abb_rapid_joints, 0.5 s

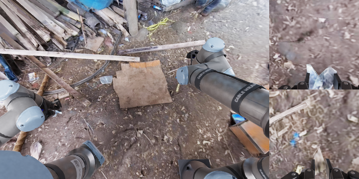R joints -80 -108 -114 -47 90 13, 540 -345 36, 1 0 -100, -6 -100 0, 22. L joints -46 -84 -140 -46 90 187, 333 445 50, 0 0 -100, -60 80 0, 41. Camera 148 7 748, 42 -1 -91, -2 -100 0
T_ROB_R: MoveAbsJ [-79.9,-108.1,-114.1,-47.5,90.0,13.3], vmax, fine, tool0;
T_ROB_R: g_MoveTo 21.7;
T_ROB_L: MoveAbsJ [-45.8,-83.9,-140.0,-46.3,89.9,186.9], vmax, fine, tool0;
T_ROB_L: g_MoveTo 40.8;

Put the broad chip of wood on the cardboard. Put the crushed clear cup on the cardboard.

T_ROB_R: MoveAbsJ [-63.8,-104.8,-111.7,-53.7,90.1,21.4], vmax, fine, tool0;
T_ROB_R: g_MoveTo 0.3;
T_ROB_L: MoveAbsJ [-69.0,-81.4,-131.2,-57.5,89.8,172.2], vmax, fine, tool0;
T_ROB_L: g_MoveTo 0.0;
